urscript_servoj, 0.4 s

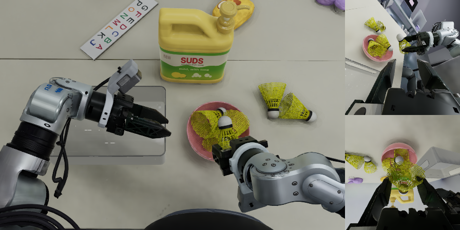R joints -63 -56 50 -30 -56 -36 70, 278 -57 135, 54 23 -81, -32 95 5, 48. L joints -62 49 -32 24 -53 58 -78, 288 62 178, -12 -95 -29, -69 -13 71, 45. Camera 77 31 742, 38 3 -92, 8 -100 0
servoj([-1.1066, -0.9856, 0.8652, -0.5281, -0.9835, -0.6322, 1.2244]) # right
rq_move(106) # right
servoj([-1.0786, 0.8590, -0.5504, 0.4251, -0.9238, 1.0168, -1.3576]) # left
rq_move(113) # left

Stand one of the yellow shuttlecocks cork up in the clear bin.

servoj([-1.1725, -0.9623, 0.9064, -0.6403, -1.3930, -0.8645, 0.9247]) # right
rq_move(129) # right
servoj([-1.1535, 0.7478, -0.5841, 0.6084, -0.9013, 0.9901, -1.4242]) # left
rq_move(115) # left
